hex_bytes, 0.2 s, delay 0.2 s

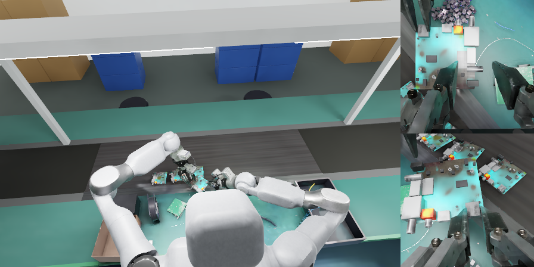R 23 1084 622, -57 71 42, 58 -1 81, 17. L -69 1038 598, 34 91 -24, -58 0 -81, 39. Camera 1228, -2 73 69, 100 2 0

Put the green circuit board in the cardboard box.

7FE8057FF800800800FFF7F8808802800800800919
